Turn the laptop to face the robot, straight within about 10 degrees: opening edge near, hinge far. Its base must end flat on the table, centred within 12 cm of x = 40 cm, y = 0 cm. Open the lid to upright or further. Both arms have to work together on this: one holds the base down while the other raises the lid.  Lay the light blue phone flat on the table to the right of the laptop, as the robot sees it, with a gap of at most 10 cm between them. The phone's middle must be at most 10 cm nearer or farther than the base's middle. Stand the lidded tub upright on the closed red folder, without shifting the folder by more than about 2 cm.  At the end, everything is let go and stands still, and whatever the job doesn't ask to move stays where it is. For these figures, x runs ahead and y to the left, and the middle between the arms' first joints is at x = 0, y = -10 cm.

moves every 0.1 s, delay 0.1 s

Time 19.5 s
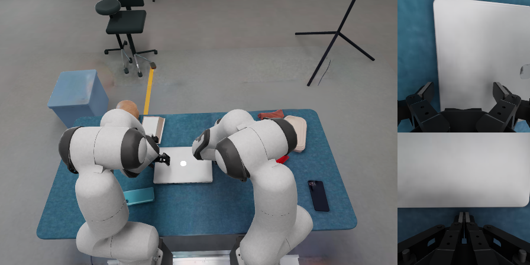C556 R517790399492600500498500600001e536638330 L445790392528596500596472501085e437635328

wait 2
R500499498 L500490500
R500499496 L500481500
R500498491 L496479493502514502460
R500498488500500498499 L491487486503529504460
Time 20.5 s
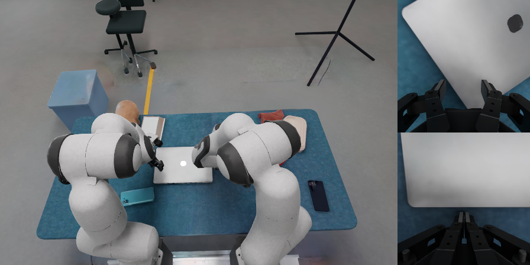C556 R517788389496600499498501600001e537635324 L439784385515599494577484438042e435631320

R501494475500500496499 L486502483506539506460
R501495477501500496499 L486503483506539506467
R501496484501500497499 L486503483505537506478
R500497487501500498499 L486502485505536506487
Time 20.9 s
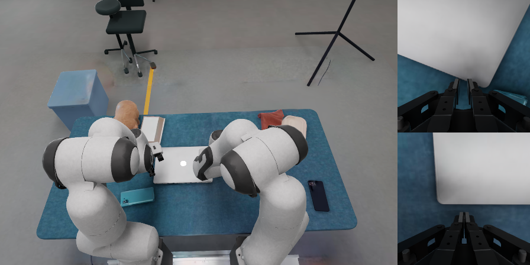C556 R517786379500600500498500600001e538632318 L434785378503600496529495404003e435629317

R501498492 L490501490504526504500
R500498495500501498499 L493500492503515503500
R500499498 L497500497501507501500
hold
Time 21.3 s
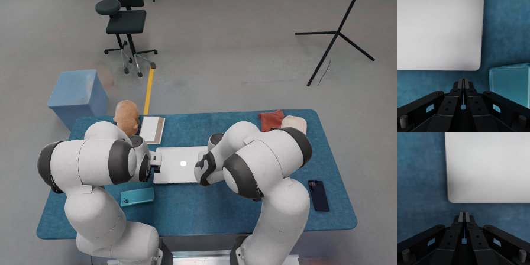C556 R518785376502600500498500600001e539630315 L431785375498600500502500400001e434628315

hold
hold
hold
hold
hold
